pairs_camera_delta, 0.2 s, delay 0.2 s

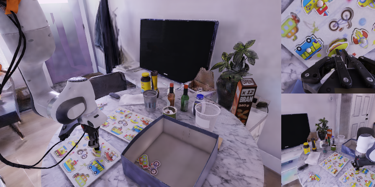R -204 248 738, 6 87 48, -13 -47 87, 12. Camera 599, -6 -88 -48

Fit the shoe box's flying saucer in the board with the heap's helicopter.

position x=-4 y=+0 z=-3 rotation rx=+0.0 ry=+1.0 rz=+0.2 grip=-12
